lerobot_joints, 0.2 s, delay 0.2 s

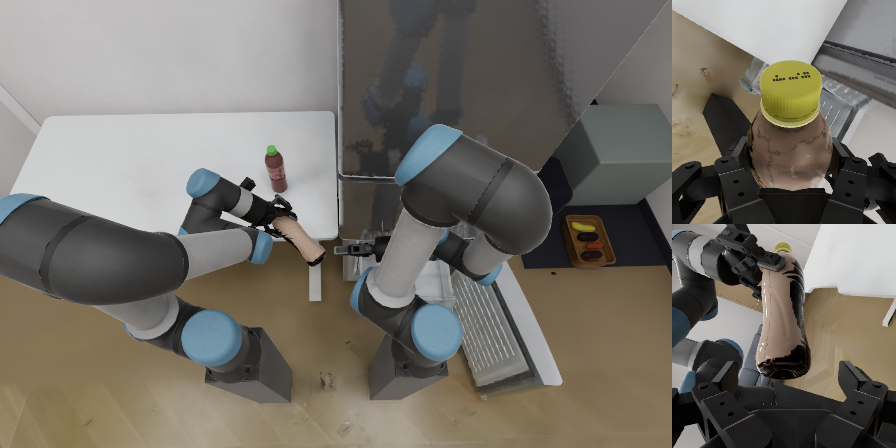R joints -219 -76 151 -85 -37 -104, 263 -37 580, 2 99 -10, 37 -10 -92, 85. L joints -201 -90 147 -163 -125 -55, 340 114 601, 1 -62 -79, 49 -68 54, 61. Camera -191 -20 1560, 49 -1 -87, -2 -100 0
{"right_j1.pos": -218.6, "right_j2.pos": -75.6, "right_j3.pos": 150.8, "right_j4.pos": -84.9, "right_j5.pos": -37.5, "right_j6.pos": -104.3, "right_grip.pos": 100, "left_j1.pos": -200.7, "left_j2.pos": -90.2, "left_j3.pos": 147.0, "left_j4.pos": -162.9, "left_j5.pos": -125.1, "left_j6.pos": -55.2, "left_grip.pos": 72}

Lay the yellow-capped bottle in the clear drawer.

{"right_j1.pos": -217.2, "right_j2.pos": -76.5, "right_j3.pos": 150.8, "right_j4.pos": -83.6, "right_j5.pos": -36.5, "right_j6.pos": -103.9, "right_grip.pos": 100, "left_j1.pos": -200.7, "left_j2.pos": -90.2, "left_j3.pos": 147.0, "left_j4.pos": -162.9, "left_j5.pos": -125.1, "left_j6.pos": -55.2, "left_grip.pos": 25}
